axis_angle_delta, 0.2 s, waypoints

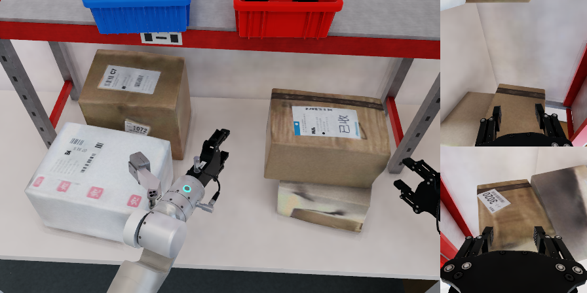R 584 -337 200, 85 49 -22, -25 1 -97, 50. L 620 21 206, 90 -35 -24, 26 0 97, 50. Camera 107 -17 868, 61 5 -79, 9 -100 0

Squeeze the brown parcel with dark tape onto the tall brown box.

right position: 2.0 0.4 -0.1; rotation: -0.74 -0.32 0.59 0.2; gripper: 5.0
left position: 1.2 -2.0 -0.5; rotation: 0.95 0.02 -0.32 0.2
